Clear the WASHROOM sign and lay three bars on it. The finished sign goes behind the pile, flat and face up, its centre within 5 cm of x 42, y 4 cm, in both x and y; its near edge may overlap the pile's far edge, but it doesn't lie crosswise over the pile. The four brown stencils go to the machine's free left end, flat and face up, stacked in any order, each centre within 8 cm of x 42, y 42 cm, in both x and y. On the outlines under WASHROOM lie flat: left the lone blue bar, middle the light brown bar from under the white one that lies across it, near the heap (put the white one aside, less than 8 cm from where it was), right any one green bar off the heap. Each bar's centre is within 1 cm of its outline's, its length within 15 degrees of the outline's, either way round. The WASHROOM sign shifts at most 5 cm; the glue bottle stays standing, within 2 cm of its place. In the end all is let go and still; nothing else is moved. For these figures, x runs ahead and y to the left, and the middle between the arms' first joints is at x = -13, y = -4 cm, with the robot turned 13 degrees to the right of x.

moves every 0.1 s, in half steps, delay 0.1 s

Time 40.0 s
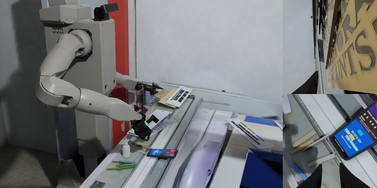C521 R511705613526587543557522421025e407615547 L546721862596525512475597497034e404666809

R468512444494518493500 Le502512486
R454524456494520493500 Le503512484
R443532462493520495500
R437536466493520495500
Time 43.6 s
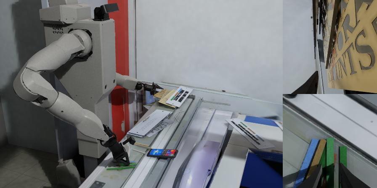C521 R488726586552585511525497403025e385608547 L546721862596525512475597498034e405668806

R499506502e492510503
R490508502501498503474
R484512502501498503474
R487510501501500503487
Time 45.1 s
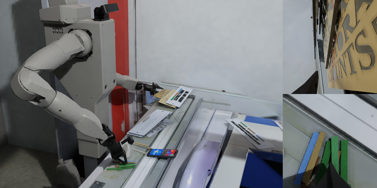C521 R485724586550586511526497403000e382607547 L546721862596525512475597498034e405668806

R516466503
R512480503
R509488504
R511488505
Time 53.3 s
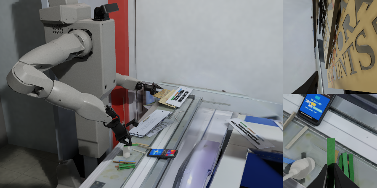C521 R492702596550585514520505402010e381602547 L546721862596525512475597498034e405668806

R554464546501488498491
R547472551501486498491
R540480557501486498491
R525496561502486501491
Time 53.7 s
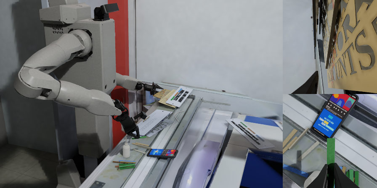C521 R502696605549585519528505404010e388607546 L546721862596525512475597498034e405668806

R514506567502484501491
R506516570500482500491e526548509
R500522574501482498491e526550511
R490534583502480501491
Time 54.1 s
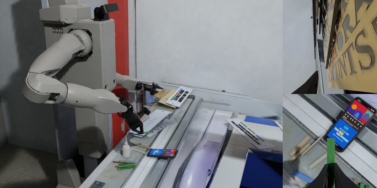C521 R507695616548584524538504408010e395613547 L546721862596525512475597498034e405668806

R480542590504480506491
R490530583503482503491
R497524575501482498491
R500524574501482498491
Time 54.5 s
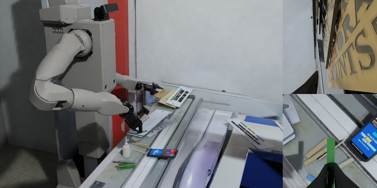C521 R504702631543585530549506413010e401622550 L546721862596525512475597498034e405668806

R495528576502482501491
R495526576502482501491
R498526574502482501491
R496526573502482501491
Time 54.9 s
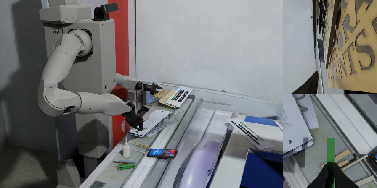C521 R504706646540584536560506420010e408630553 L546721862596525512475597498034e405668806

R496526573500482500491
R498526574500482500491
R500524574500484500491
R500524574500484500491
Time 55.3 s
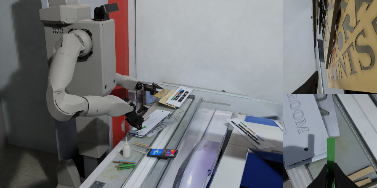C521 R502711659534585541569507428010e416637557 L546721862596525512475597498034e405668806

R497522575502482501491
R497518575502482501491
R500512574501482498491
R499506576501482498491e556522531
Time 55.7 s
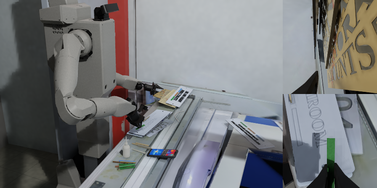C521 R502715674529585545577508437010e425644563 L546721862596525512475597498034e405668806

R497502577500482500491e558520532
R501498546501488498491
R503496543501490498491
R501502538498490499491
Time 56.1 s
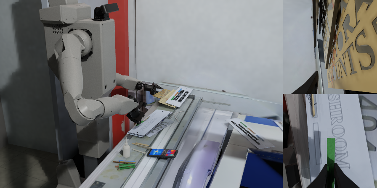C521 R501715686524584549583508445010e434648569 L546721862596525512475597498034e405668806

R498504545500488500491
R495500535503492499491
R499504522500494500491
R499510517
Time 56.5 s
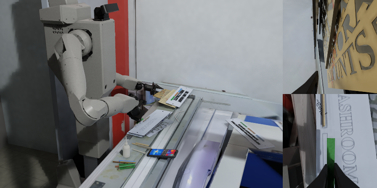C521 R500715693521584550586509450010e439650572 L546721862596525512475597498034e405668806

R500512520498494499491
R498506525501494498491
R496508518
R501510512500498500491
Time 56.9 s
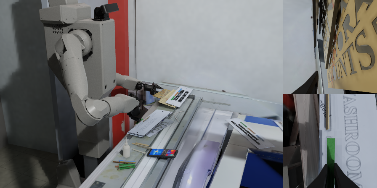C521 R500716696519584551588508453010e441651574 L546721862596525512475597498034e405668806

R500516509
R498518510498496499491
R497512507
R498506505
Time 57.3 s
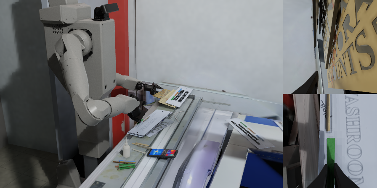C521 R500718698518584550588508454010e442651575 L546721862596525512475597498034e405668806

hold
hold
hold
hold
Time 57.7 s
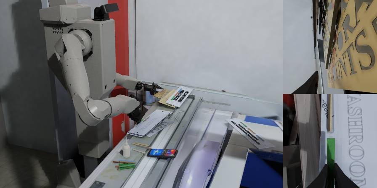C521 R500719698518584550589508454010e443652576 L546721862596525512475597498034e405668806

hold
R500508500
R498516499
R498526499
R496530500
R497524501
